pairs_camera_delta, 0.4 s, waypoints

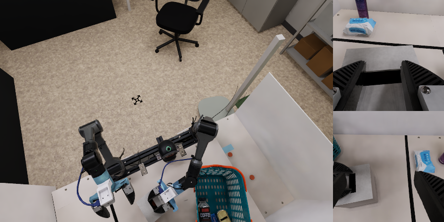R -198 407 761, 37 89 28, -89 42 -19, 93. L -66 474 918, -77 61 20, -52 -78 35, 47. Camera 1352, 0 -42 -91

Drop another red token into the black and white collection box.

R: position x=+0 y=+0 z=+0 | L: position x=+113 y=-110 z=-29 rotation rx=+7.3 ry=-7.6 rz=-14.8 grip=+1
